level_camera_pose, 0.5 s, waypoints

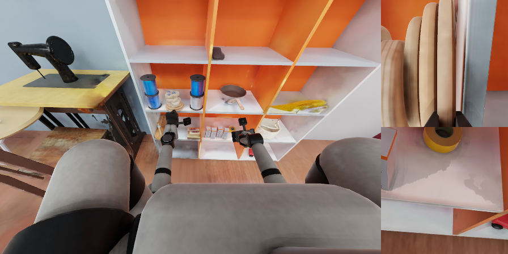R 339 608 524, 14 67 73, 97 -22 1, 89. L -101 479 598, 2 3 100, 0 100 -3, 9. Base. Camera 489, 0 72 70, 100 -1 0
R585652381514567573597478501089 L475620399502503600500600497009 B500500500

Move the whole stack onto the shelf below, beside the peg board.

R585652381515567573597477501089 L475615399503500600499600500000 B499500500
